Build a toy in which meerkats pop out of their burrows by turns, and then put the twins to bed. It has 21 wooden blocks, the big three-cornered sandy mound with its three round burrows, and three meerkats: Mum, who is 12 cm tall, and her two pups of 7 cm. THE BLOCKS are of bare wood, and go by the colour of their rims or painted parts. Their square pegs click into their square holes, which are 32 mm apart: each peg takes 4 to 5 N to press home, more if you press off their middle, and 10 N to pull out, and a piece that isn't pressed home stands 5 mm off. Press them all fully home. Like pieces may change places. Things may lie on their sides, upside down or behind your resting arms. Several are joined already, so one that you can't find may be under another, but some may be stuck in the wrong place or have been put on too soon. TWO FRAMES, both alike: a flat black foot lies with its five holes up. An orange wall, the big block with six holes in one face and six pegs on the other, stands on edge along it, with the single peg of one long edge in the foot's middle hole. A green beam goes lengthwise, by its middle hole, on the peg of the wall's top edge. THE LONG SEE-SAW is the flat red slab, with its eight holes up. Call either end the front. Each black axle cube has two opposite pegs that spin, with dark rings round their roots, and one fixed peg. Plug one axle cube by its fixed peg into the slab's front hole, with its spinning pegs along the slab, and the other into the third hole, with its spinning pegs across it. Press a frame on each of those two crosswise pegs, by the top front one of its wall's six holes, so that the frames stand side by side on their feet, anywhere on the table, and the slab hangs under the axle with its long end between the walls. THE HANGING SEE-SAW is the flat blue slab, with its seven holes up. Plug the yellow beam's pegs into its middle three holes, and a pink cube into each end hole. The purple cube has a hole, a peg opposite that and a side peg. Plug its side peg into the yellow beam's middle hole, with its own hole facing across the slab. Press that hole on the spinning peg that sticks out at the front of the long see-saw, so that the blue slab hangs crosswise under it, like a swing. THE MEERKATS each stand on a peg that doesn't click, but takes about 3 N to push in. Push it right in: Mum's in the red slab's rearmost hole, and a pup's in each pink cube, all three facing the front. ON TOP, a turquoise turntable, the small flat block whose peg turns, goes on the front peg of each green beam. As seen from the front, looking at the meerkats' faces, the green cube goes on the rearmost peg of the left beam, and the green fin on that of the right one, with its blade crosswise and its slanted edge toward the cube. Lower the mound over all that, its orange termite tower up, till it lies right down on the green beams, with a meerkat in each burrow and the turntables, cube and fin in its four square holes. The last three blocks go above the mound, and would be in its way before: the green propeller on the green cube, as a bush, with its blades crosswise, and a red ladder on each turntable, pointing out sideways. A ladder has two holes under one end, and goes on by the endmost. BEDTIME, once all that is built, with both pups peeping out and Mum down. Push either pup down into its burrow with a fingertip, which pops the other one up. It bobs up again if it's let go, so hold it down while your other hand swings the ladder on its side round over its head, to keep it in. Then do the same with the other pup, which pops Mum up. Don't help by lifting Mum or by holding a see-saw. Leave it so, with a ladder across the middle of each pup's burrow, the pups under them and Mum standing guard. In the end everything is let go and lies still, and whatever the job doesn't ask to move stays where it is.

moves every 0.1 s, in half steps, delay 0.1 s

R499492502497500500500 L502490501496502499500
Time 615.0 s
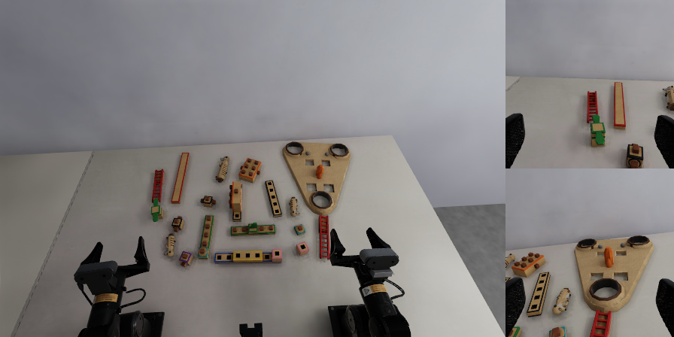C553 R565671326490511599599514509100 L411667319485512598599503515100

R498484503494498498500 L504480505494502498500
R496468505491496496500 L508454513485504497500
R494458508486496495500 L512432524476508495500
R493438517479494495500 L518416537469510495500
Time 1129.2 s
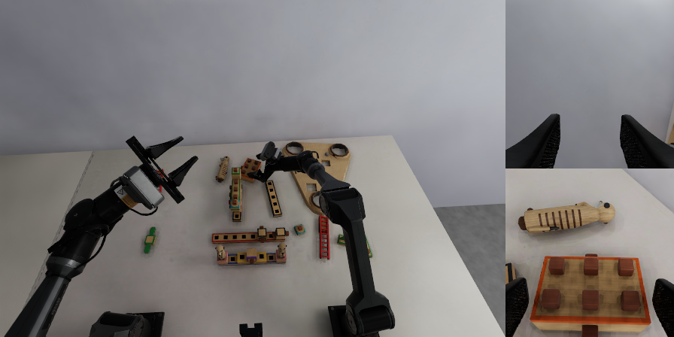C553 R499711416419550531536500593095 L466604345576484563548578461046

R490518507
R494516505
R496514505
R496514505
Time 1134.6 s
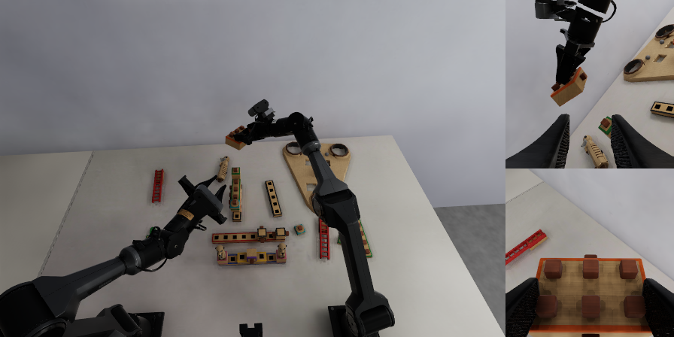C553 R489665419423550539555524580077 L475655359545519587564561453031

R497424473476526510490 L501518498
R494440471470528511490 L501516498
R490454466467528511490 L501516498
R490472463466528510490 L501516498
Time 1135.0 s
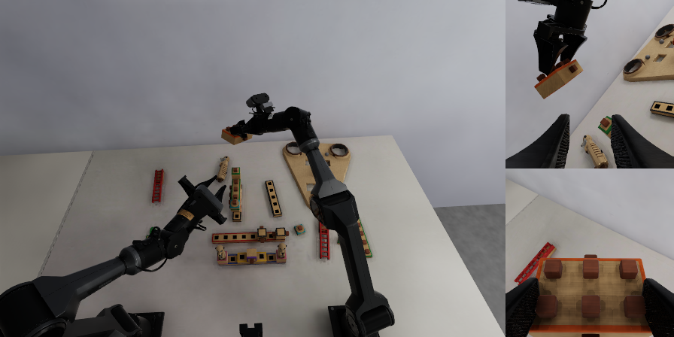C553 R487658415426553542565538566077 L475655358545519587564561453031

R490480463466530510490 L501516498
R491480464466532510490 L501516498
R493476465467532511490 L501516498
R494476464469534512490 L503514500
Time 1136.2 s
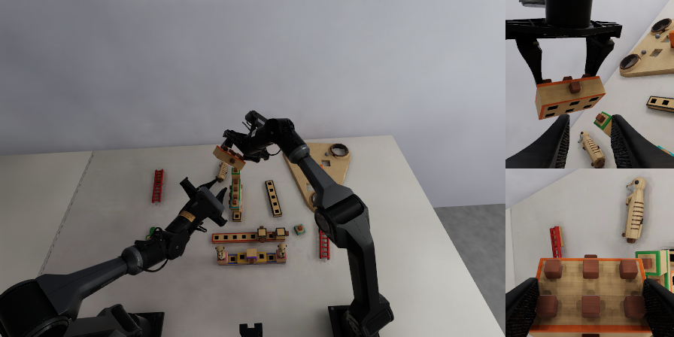C553 R482662392442573536576564492077 L475658358545521587562562452031

R509482453479538509490
R508480469487528508490
R508478476491524509490
R508478479494522508490
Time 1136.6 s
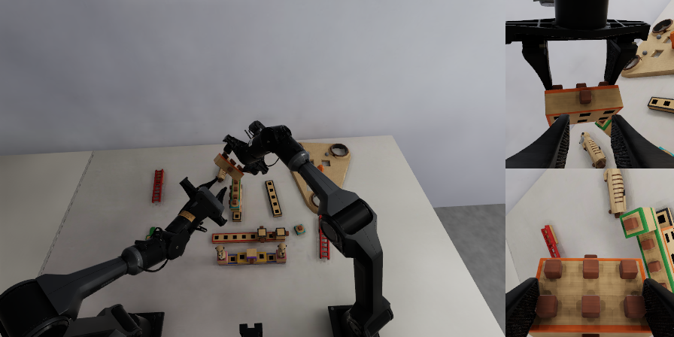C553 R483664384447577535572563470077 L475657358545521587562562453031

R508478479495522506490
R506478482496518505490
R505476489499514504490
R506476492501512506490
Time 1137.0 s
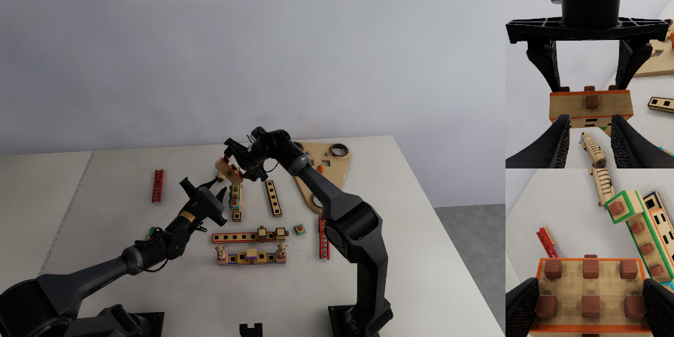C553 R483664380450579535568561460077 L475657358545521587562562453031

R507478490501512506490
R507478490501512506490
R507478490501512506490
R505476494501510506490
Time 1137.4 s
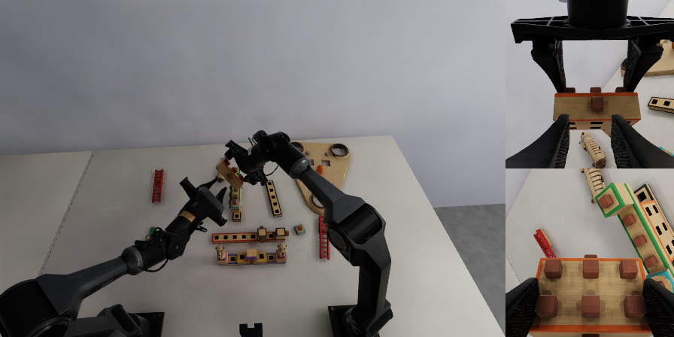C553 R484665377451580535565560453077 L475657358545521587562562453031

R503474500504508505490
R502474504506504505490
R502474504506504505490
R504474505506502505490
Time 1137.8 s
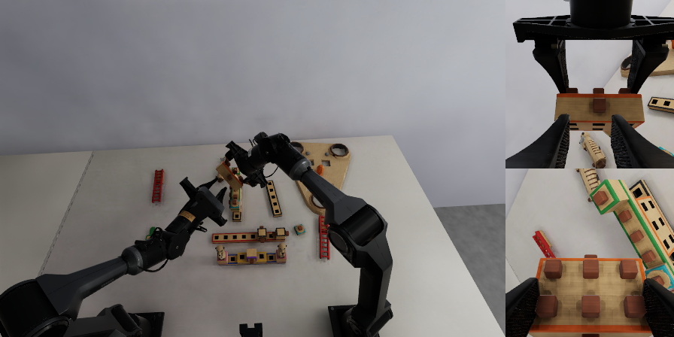C553 R484665376452581535563559450077 L475657358545521587562562453031

R504472505506502505490
R502472504508502503490
R504472505508502503490
R504472505508502503490
R504474505506502505490
R502474504506502505490
R502474504506502505490
R503472507508502503490
R503472507508502503490
R503472507506502505490 L501502498
R503472507506502505490 L504504495498502499500
R503472507506502505490 L507510493497502498500
R503472507508502503490 L510512493495502496500
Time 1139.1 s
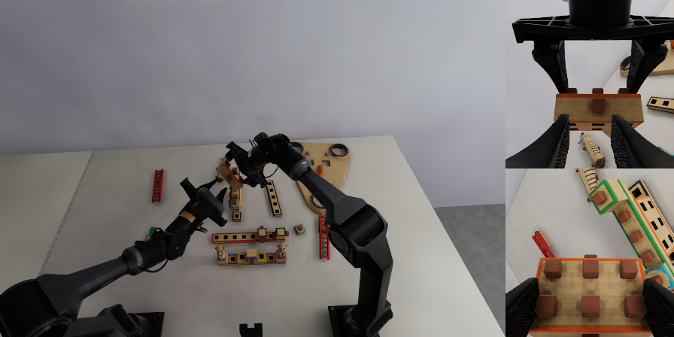C553 R484666376452581535564559450077 L475658358545521587562562452031

R503472507508502503490 L509510494
R503472507506502505490 L504504498
R503472507506502505490
R503472507506502505490
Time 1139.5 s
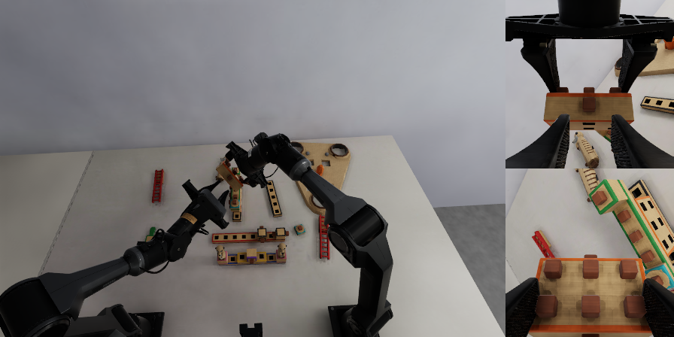C553 R484666376452581535564559450077 L477659357546522586562561451031

R503472507508502503490 L503502507
R503472507508502503490 L507504515
R503472507506502505490 L514504525
R503472507506502505490 L520498534
R503472507506502505490 L515492528
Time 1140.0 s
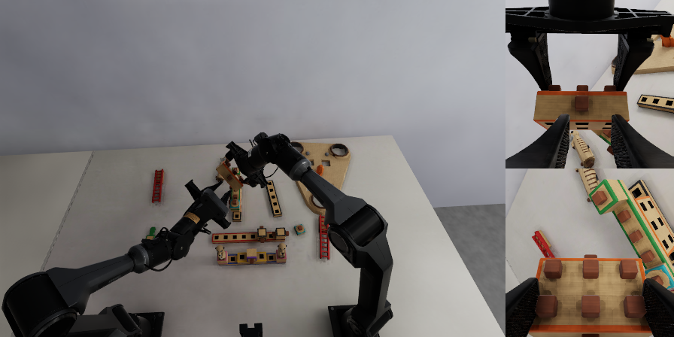C553 R484666376452581535564559450077 L478662359547524585562560449031

R503472507508502503490 L513490527
R503472507508502503490 L511492525
R503472507506502505490 L510492527
R501472506506502505490 L508490520
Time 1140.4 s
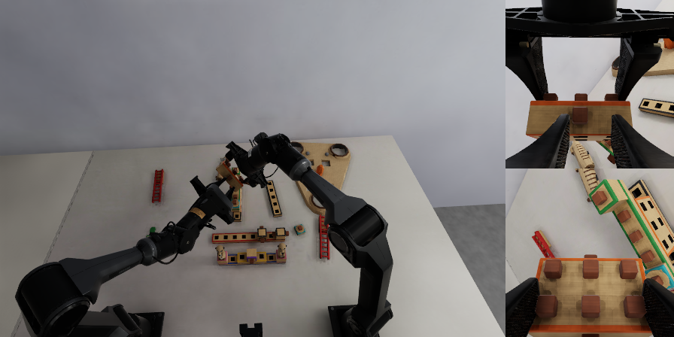C553 R484666376452581535564559450077 L481663362547524585562560449031

R503472507506502505490 L508490520
R503472507508502503490 L508490520
R503472507508502503490 L508490520
R503472507506502505490 L506490519
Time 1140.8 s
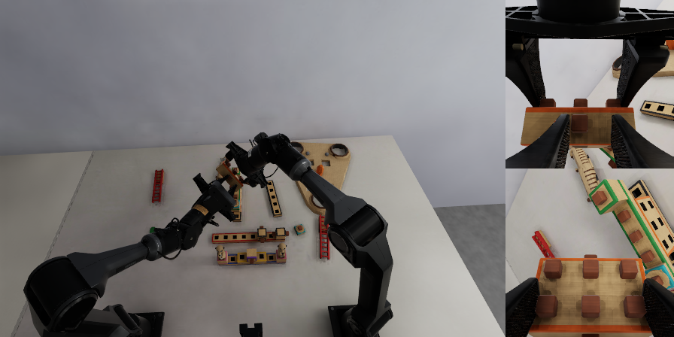C553 R484666376452581535564559450077 L482663365547524585562560449031

R501472506506502505490 L506490519
R501472506506502505490 L504488515
R503472507508502503490 L502488511
R503472507508502503490 L500488507
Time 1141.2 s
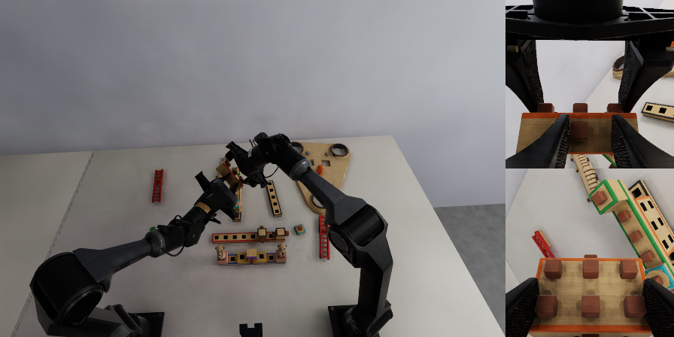C553 R484666376452581535564559450077 L483664367547524585562560449031

R503472507506502505490 L500488507
R501472506506502505490 L500488507
R501472506506502505490 L500488507
R503472507506502505490 L500486507
R503472507506502505490 L500486507
R503472507508502503490 L499490504
R503472507508502503490 L498492503
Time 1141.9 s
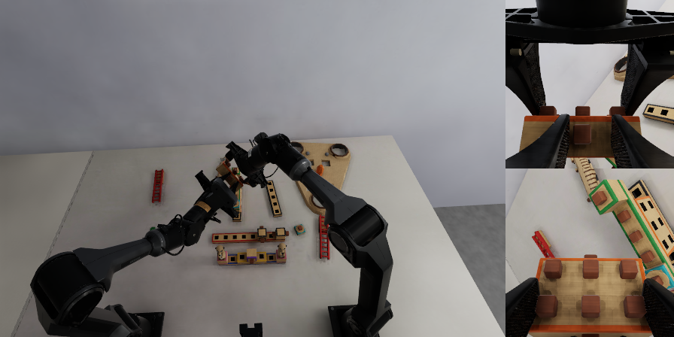C553 R484666376452581535564559450077 L483663367547523585562560450031

R503472507506502505490 L499492504
R501472506506502505490 L499492504
R501472506506502505490 L500492503
R503472507508502503490 L499492502
R503472507506502505490 L499492502
R501472506506502505490 L500492503
R503472507506502505490 L500492503
R503472507508502503490 L499492502
R503472507508502503490 L500492503
R503472507506502505490 L496490505
R501472506506502505490 L494488508
R501472506506502505490 L494488508
R503472507508502503490 L496490505
R503472507506502505490 L500492503
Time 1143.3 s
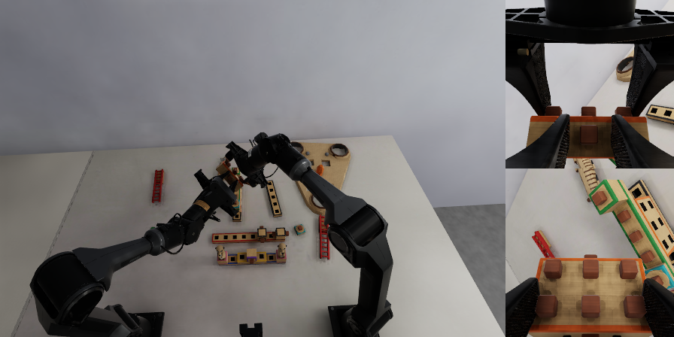C553 R484666376452581535564559450077 L482662368546523586562560450031

R501472506506502505490 L502492501
R501472506506502505490 L500492500
R503472507508502503490 L500494500
R503472507508502503490 L500494500
R503472507506502505490 L500494500
R501472506506502505490 L500494500
R501472506506502505490 L500494500
R503472507506502505490 L500496500
R503472507506502505490 L500496500
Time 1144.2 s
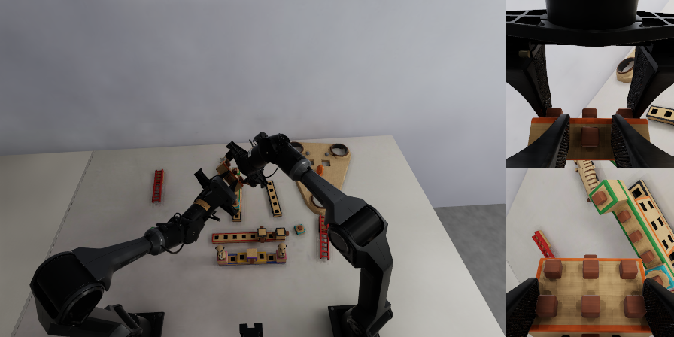C553 R484666376452581535564559450077 L483662368546523586562560450031

R503472507508502503490 L499496502
R503472507508502503490 L499496502
R503472507506502505490 L498496499
R501472506506502505490 L498496499
R501472506506502505490
R503472507508502503490 L500496500500500500469
R503472507506502505490 L500496500500500500469
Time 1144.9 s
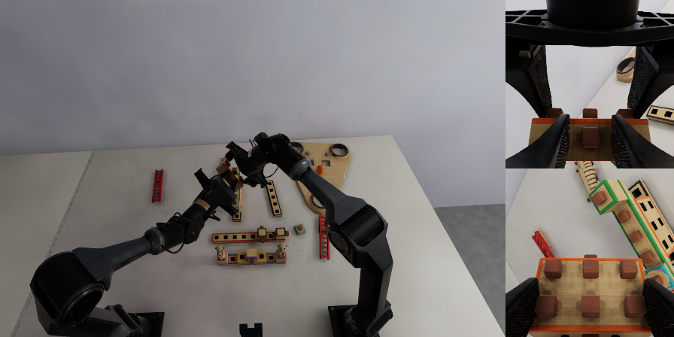C553 R484666376452581535564559450077 L483662368546523586562560450024

R503472507506502505490 L498496499500500500485
R501472506506502505490 L498496499500500500489
R503472507508502503490 L500496500500500500489
R503472507508502503490 L500496500500500500489
R503472507506502505490 L498496499
R501472506506502505490 L498496499
R501472506506502505490 L500496500
R503472507508502503490 L500496500
R503472507508502503490 L498496499
R501472506506502505490 L498496499
R501472506506502505490 L498496499
R501472506506502505490 L498496499
R501472506506502505490 L498496499
R501472506506502505490
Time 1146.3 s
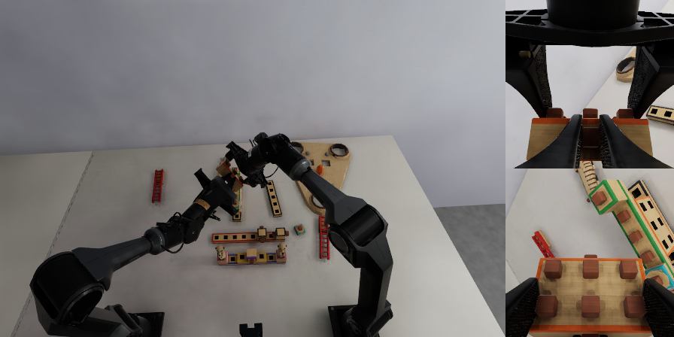C553 R484665376452581535563559450077 L483662368546523585562560450013

R501474506508502503490
R501476506508502503490
R501480506505502504490
R501484506 L500504500
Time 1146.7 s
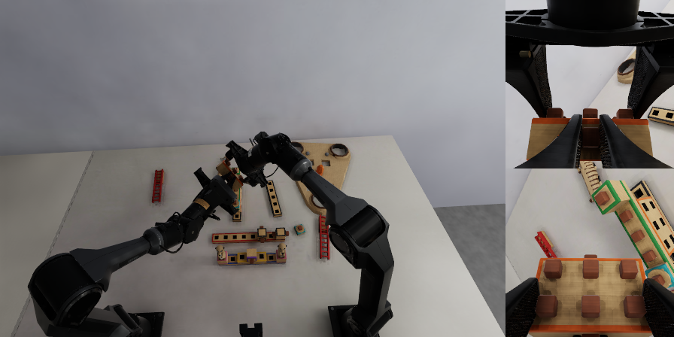C553 R484664376452580536563560451077 L483661368547522586562561450013

R501484506 L500506500
R501484506 L500506500
R501486506 L500504500
R501484506 L500506500
R499484504 L500506500
R499486504 L500504500
R501486506 L500506500
R501484506 L500506500
R499486504 L500504500
R499486504503500502515 L500506500
R501486506503500502515 L500506500
R501486506503500502512 L500506500
